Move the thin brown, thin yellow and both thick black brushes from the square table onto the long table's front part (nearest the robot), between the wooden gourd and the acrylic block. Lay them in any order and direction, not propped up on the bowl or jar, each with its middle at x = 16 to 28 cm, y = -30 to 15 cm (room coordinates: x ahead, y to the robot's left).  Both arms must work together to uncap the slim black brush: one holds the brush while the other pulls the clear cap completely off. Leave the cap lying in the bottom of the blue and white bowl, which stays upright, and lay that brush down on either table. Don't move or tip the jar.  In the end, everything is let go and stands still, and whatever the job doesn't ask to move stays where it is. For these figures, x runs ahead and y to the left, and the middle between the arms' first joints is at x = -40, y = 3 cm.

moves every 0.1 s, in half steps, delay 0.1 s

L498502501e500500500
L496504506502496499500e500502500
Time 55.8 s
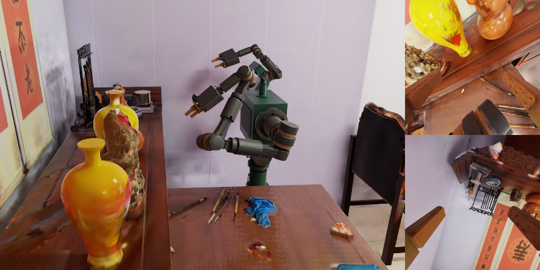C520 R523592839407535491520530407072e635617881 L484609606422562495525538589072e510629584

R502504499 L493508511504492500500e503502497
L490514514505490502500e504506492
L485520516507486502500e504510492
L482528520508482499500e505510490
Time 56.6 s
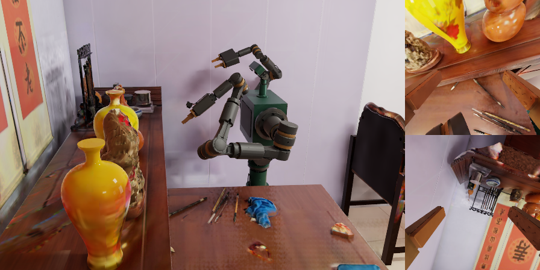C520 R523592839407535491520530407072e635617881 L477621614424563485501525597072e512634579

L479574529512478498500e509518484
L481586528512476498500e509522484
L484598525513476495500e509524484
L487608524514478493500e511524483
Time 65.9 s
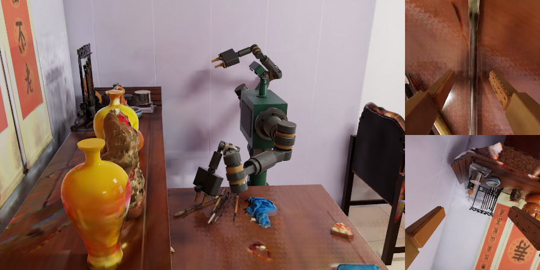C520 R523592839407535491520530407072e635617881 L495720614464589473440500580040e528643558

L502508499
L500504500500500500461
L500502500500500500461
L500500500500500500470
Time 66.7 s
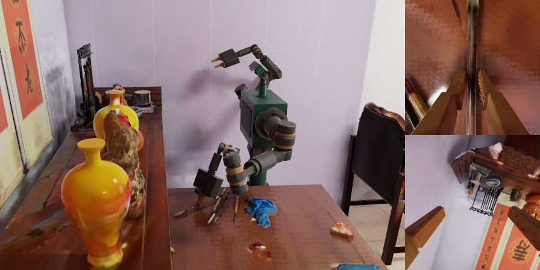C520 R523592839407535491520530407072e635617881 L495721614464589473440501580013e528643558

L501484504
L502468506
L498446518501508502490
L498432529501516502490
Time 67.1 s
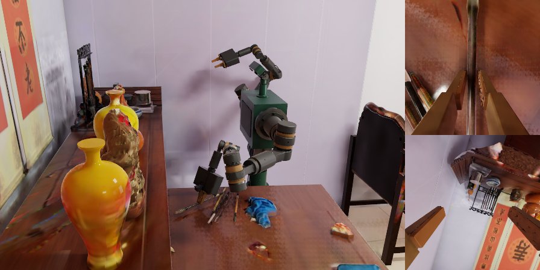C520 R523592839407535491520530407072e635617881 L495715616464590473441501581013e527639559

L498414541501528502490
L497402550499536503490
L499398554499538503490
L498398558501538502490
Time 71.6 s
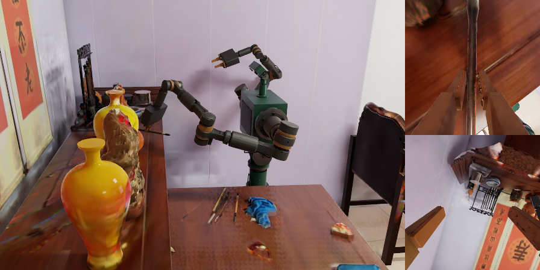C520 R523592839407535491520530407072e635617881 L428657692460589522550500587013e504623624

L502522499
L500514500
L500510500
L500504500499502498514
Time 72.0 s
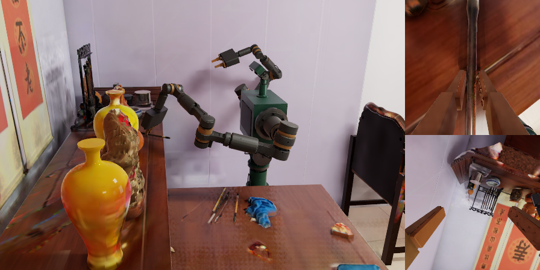C520 R523592839407535491520530407072e635617881 L428660692460589522550500587013e504626623

L500502500499502498512
L500500500500500500509
hold
hold
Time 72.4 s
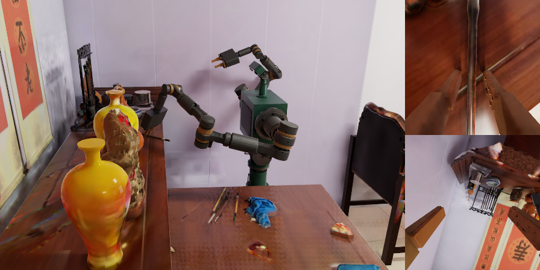C520 R523592839407535491520530407072e635617881 L428661692461589522550500586025e504625623

hold
L507486495
L512472491
L526458478
L539450467
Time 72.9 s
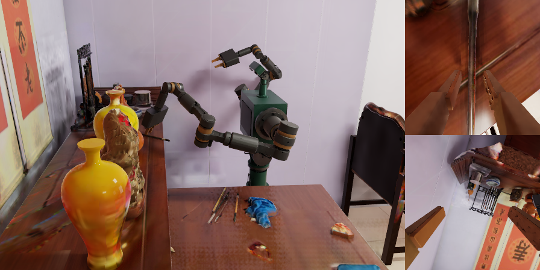C520 R523592839407535491520530407072e635617881 L431656690461589522551501586025e504624618

L551442453501516502500
L564438447501532502500
L567436439502534499500
L567438439502534499500
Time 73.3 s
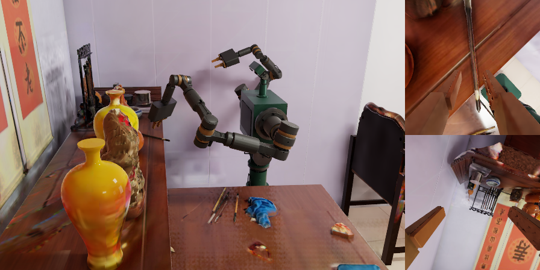C520 R523592839407535491520530407072e635617881 L444644679466589529566500576025e506620605

L567438439501536502500
L568440441501536502500
L568440441502536499500
L567440439500536500500
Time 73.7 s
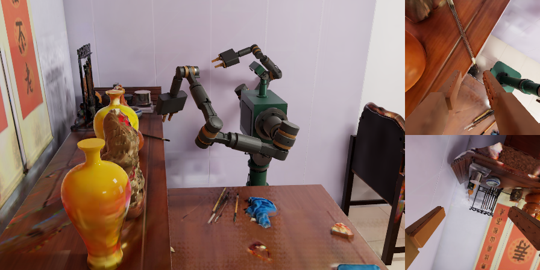C520 R523592839407535491520530407072e635617881 L459632667476589538584500554025e510617592

L567438439501534502500
L568440441503534501500
L557450451502530499500
L545460460500524500500
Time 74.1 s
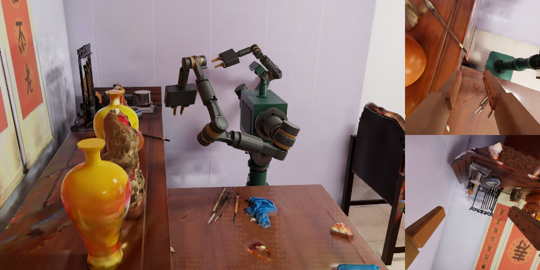C520 R523592839407535491520530407072e635617881 L473620655486589543595500531025e513614585

L524478478501512502500
L504492494
hold
hold
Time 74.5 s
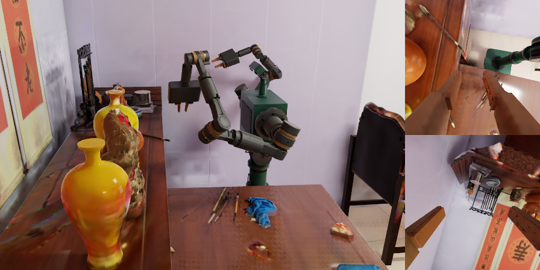C520 R523592839407535491520530407072e635617881 L477617652488589544597501526025e515614581

L498512494e500510494
L489548476501506502500e503536469
L485594452501514504500e512572440
L487642430500520504500e526604416
L504680418499524503500e547626402
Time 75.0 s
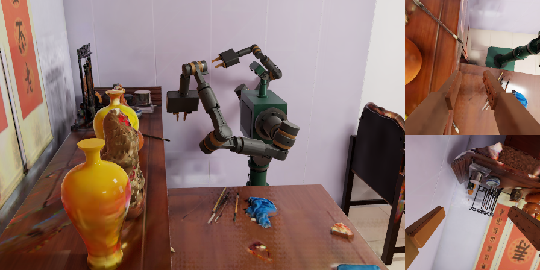C520 R523592839407535491520530407072e635617881 L474635644489588546599504515025e519627571

L531708412496528501500e572634395
L564722413496532500500e598630396
L599722421496534495500e620614405
L626702432497534492500e632590417
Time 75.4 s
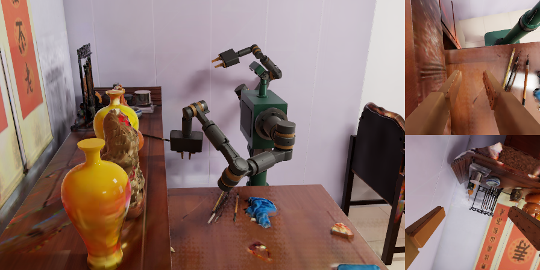C520 R523592839407535491520530407072e635617881 L486679627499589545599506491025e537650552

L642672446497532492500e631566433
L639634462499528492500e617540448
L616594474501522491500e591520464
L573552484500512494500e555508482
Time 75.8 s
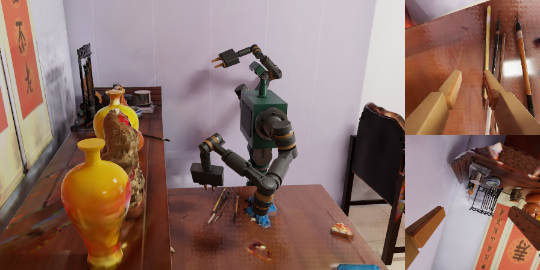C520 R523592839407535491520530407072e635617881 L513708619513589543595502469025e558661540

L528520494e521504492
L506504500
hold
hold
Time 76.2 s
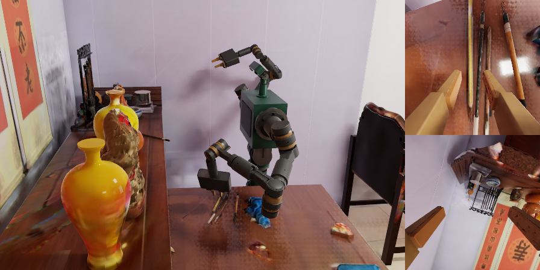C520 R523592839407535491520530407072e635617881 L517710618515589543594500467025e563662539

hold
L502506510
L503514520
L504512516
L504510516
L503512520
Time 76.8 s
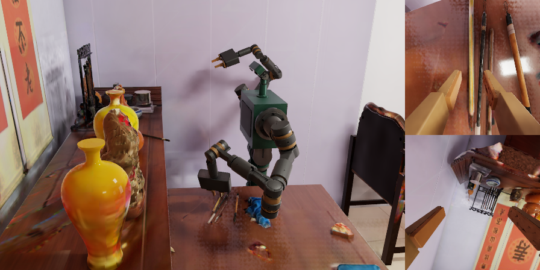C520 R523592839407535491520530407072e635617881 L518712621514589543595501467025e562663539

L504510516
L506512515
L506514521
L504510516
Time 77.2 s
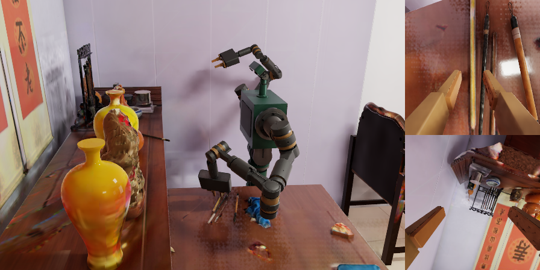C520 R523592839407535491520530407072e635617881 L518715625514589543595501467025e560665540

L504510516
L504514522
L504510516
L504510516
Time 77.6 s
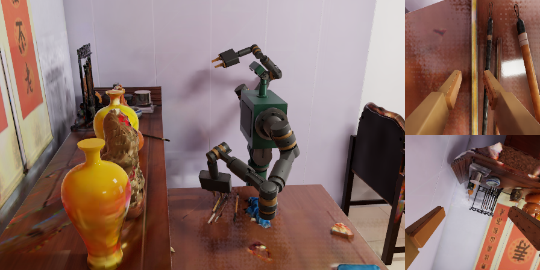C520 R523592839407535491520530407072e635617881 L519717629514589543594501467025e559666542

L506514521
L506510517
L503510509
L501514508
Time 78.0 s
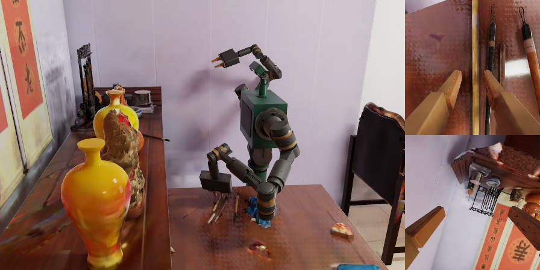C520 R523592839407535491520530407072e635617881 L520719632514589543594501467025e557668543

L502516506
L501514502
L500508500
L500506500
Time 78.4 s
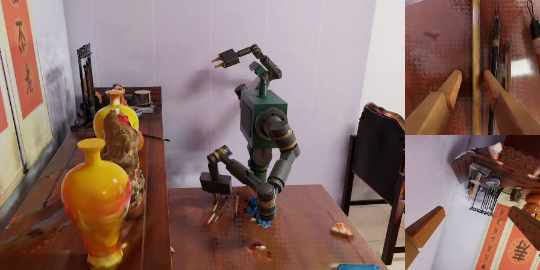C520 R523592839407535491520530407072e635617881 L520722633514589543595500467025e557669543

L500502500500500500476
L500500500500500500476
L500500500500500500485
L500500500500500500493
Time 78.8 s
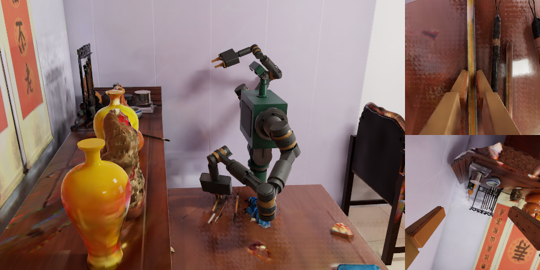C520 R523592839407535491520530407072e635617881 L520722633514589543595500467008e557669543

L500500500500500500493
L500500500500500500493
L497484503
L494468507
L476450517500494500493
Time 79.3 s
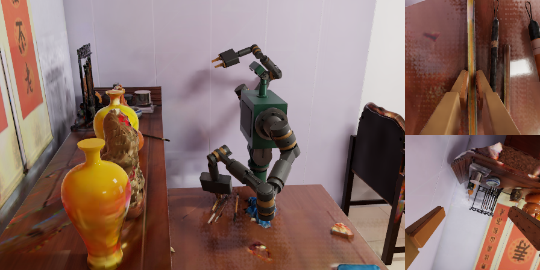C520 R523592839407535491520530407072e635617881 L520720633515589543594500467008e555668544

L465440526500486500493
L448428538501474502493
L438420546501466502493
L436418551501464502493
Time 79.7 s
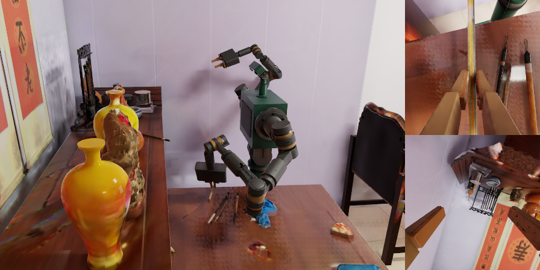C520 R523592839407535491520530407072e635617881 L510705641507589545599499486008e545663548

L434420552501464502493
L430422553499464503493
L431424555499464503493
L432426557501464502493
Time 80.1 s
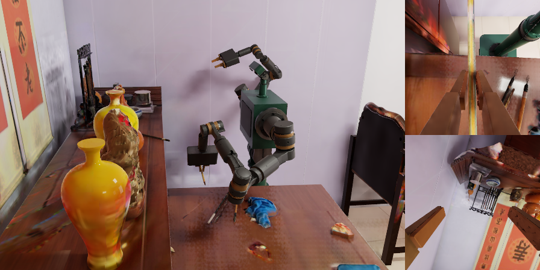C520 R523592839407535491520530407072e635617881 L495689652494589545599500514008e531654556

L431426555501464502493
L431426555499464503493
L431428555499464503493
L432428557501464502493
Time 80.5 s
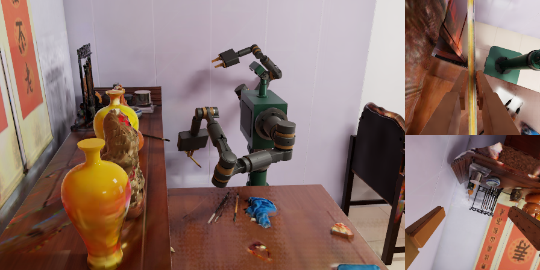C520 R523592839407535491520530407072e635617881 L480674663481589541591500542008e519642569

L430428558500464500493
L430430558498464501493
L430430558499464503493
L443442549501470502493
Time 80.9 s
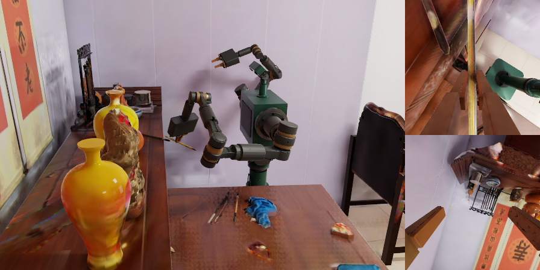C520 R523592839407535491520530407072e635617881 L465659675470589534575500566008e511628583

L456452537500476500493
L478474521500488500493
L495492508
hold
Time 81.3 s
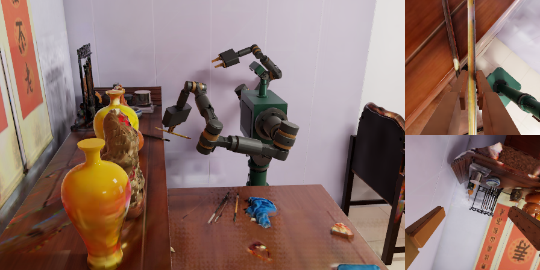C520 R523592839407535491520530407072e635617881 L459653680466589531568500573008e509621593

hold
L495502504e498498507
L480504516499496498493e494494524
L462506531500494496493e489490545
L449508542500492496493e487488562
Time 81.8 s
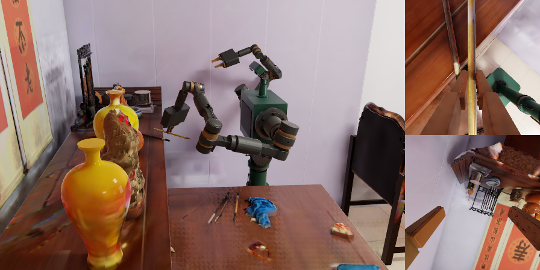C520 R523592839407535491520530407072e635617881 L455654683467590530566499575008e508620598

L440510550499488496493e488486577
L433510555499486498493e489484587
L432510553500486500493e495486589
L436508547498486501493e498488588
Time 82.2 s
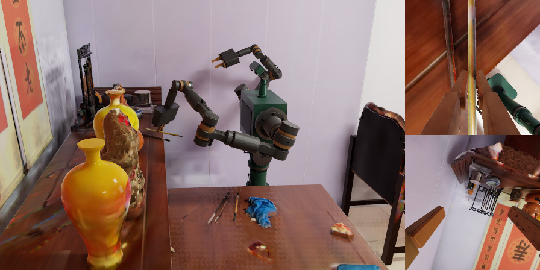C520 R523592839407535491520530407072e635617881 L440656693466590527558497582008e506617613

L442504540497486503493e501492585
L450500533498488505493e505494571
L464498524500492504493e505496554
L480498514e505498530
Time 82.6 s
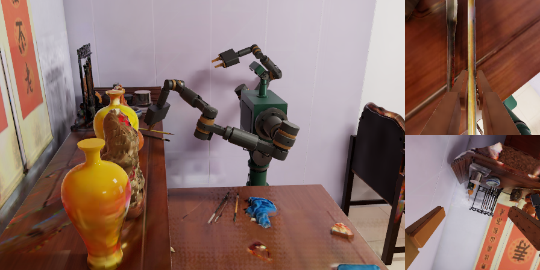C520 R523592839407535491520530407072e635617881 L430657700461589523550500586008e506616627

L494500507e502498512
hold
hold
hold
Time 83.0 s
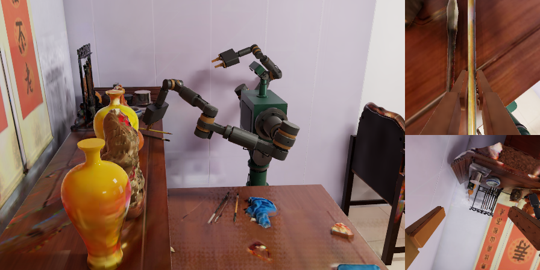C520 R523592839407535491520530407072e635617881 L429657701461589523550500586008e506616630

hold
L500510500
L500522500
L500524500
L499520498
L500514500
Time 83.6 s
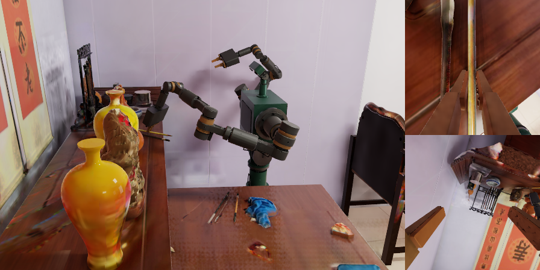C520 R523592839407535491520530407072e635617881 L429660701461589523551500586008e506617629

L500510500
L500504500500498500514
L500502500500498500512
L500500500500500500509
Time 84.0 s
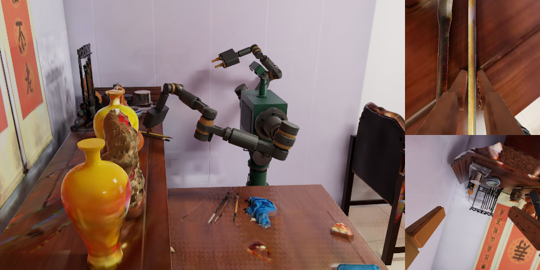C520 R523592839407535491520530407072e635617881 L429662701461589523550500587020e506618629

hold
hold
hold
L506488498
L511474494
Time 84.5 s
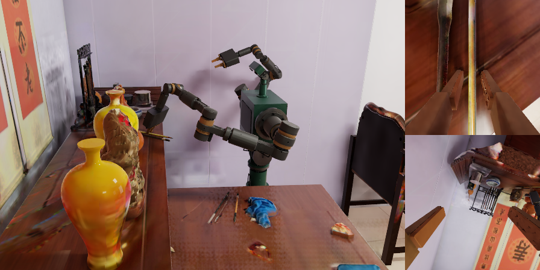C520 R523592839407535491520530407072e635617881 L429661701461589522550500587020e506617628

L525460493500500500540
L538452494500500500540
L557446494501496502532
L573444495501492502520
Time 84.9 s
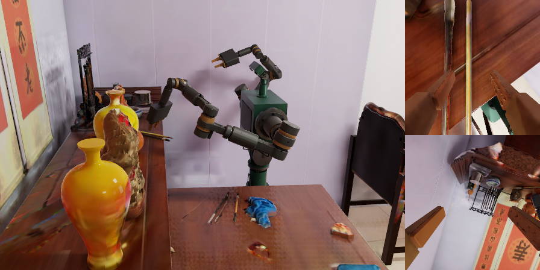C520 R523592839407535491520530407072e635617881 L438652700461589522549500587052e507612624

L563452496498494501509
L551462498500494500500
L527480499
L506494498
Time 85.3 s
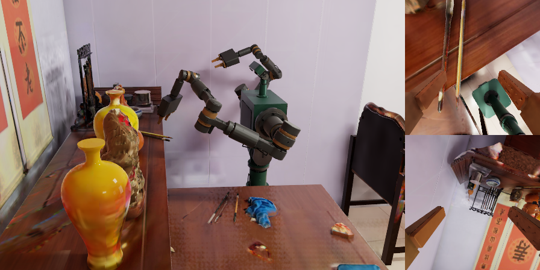C520 R523592839407535491520530407072e635617881 L449644699460589520545500589060e509606619

hold
hold
L500500496e500500494
L499498479500502500500e501500478
L496496455e501502455
